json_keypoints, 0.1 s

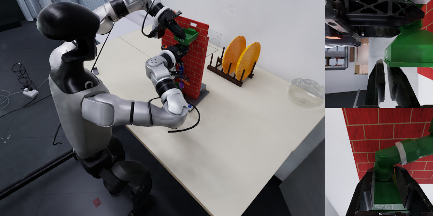R 394 -40 281, 98 22 1, -22 97 4, 27. L 371 -49 332, 18 -85 -50, 98 21 -1, 4. Camera -118 -534 683, 44 54 -72, 77 -64 0
{"right": {"points": [277.3, -65.9, 279.3, 399.5, -62.7, 279.8, 389.1, -16.5, 281.6]}, "left": {"points": [349.1, 52.6, 392.1, 382.6, -46.6, 332.3, 358.8, -51.8, 332.6]}}

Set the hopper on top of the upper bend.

{"right": {"points": [276.7, -65.5, 279.2, 400.0, -67.2, 279.5, 387.4, -11.1, 281.8]}, "left": {"points": [349.0, 52.6, 392.1, 380.5, -47.1, 332.3, 361.0, -51.4, 332.5]}}
